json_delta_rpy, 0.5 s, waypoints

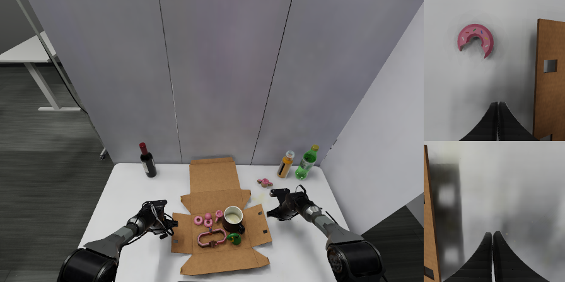R 360 -259 78, 18 2 -98, 13 -99 0, 0. L 289 245 73, 17 2 -99, 13 -99 0, 0. Camera -46 32 945, 71 2 -71, 3 -100 1

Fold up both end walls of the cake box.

{"right": {"position": {"x": -2.6, "y": -1.9, "z": -0.5}, "rotation": {"roll": 0.0, "pitch": 0.4, "yaw": -0.1}, "grip": 0.40}, "left": {"position": {"x": 0.1, "y": -0.1, "z": 0.0}, "rotation": {"roll": 0.0, "pitch": 0.0, "yaw": -0.1}, "grip": 0.26}}
